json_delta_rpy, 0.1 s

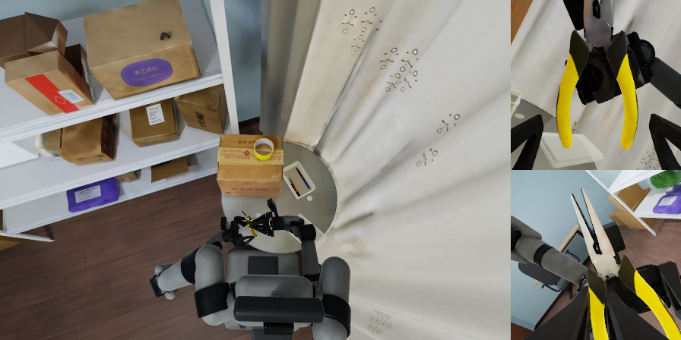R 249 66 209, -6 100 -6, 64 -1 -76, 14. L 242 66 158, 23 -89 39, -89 -3 46, 89. Camera 75 49 1333, 35 0 -94, 1 -100 0

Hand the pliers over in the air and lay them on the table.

{"right": {"position": {"x": -1.3, "y": 2.5, "z": 0.5}, "rotation": {"roll": 0.2, "pitch": 0.4, "yaw": 0.0}, "grip": 0.00}, "left": {"position": {"x": 1.2, "y": -0.3, "z": 0.1}, "rotation": {"roll": 0.0, "pitch": 0.2, "yaw": 0.0}, "grip": 0.54}}
